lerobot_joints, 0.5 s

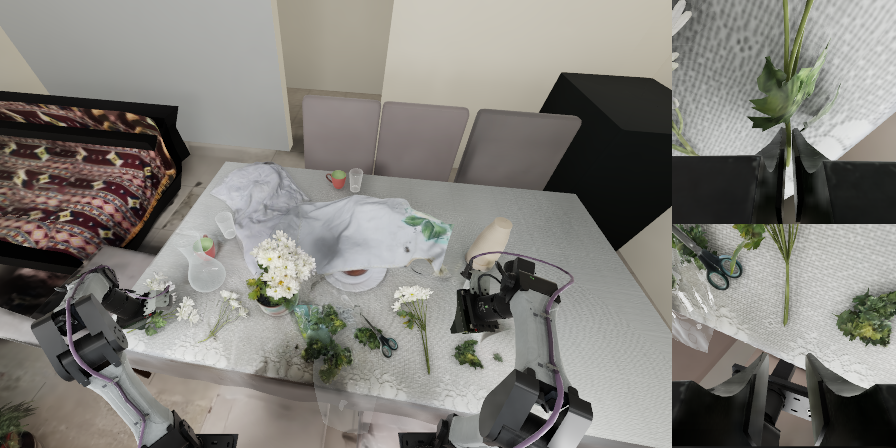R joints -27 86 76 -75 -26 -29, 244 -370 170, 28 35 -90, 10 -94 -33, 31. L joints 40 125 96 -66 13 110, 315 562 25, 7 -23 -97, -94 -35 1, 4. Camera -55 -34 893, 68 -1 -73, -1 -100 1
{"right_j1.pos": -27.1, "right_j2.pos": 85.8, "right_j3.pos": 76.1, "right_j4.pos": -74.7, "right_j5.pos": -25.8, "right_j6.pos": -29.0, "right_grip.pos": 35, "left_j1.pos": 39.6, "left_j2.pos": 125.2, "left_j3.pos": 95.6, "left_j4.pos": -65.8, "left_j5.pos": 12.7, "left_j6.pos": 109.7, "left_grip.pos": 5}

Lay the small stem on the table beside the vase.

{"right_j1.pos": -27.1, "right_j2.pos": 85.8, "right_j3.pos": 76.1, "right_j4.pos": -74.7, "right_j5.pos": -25.8, "right_j6.pos": -29.0, "right_grip.pos": 35, "left_j1.pos": 39.7, "left_j2.pos": 125.3, "left_j3.pos": 95.9, "left_j4.pos": -65.8, "left_j5.pos": 13.4, "left_j6.pos": 109.7, "left_grip.pos": 0}
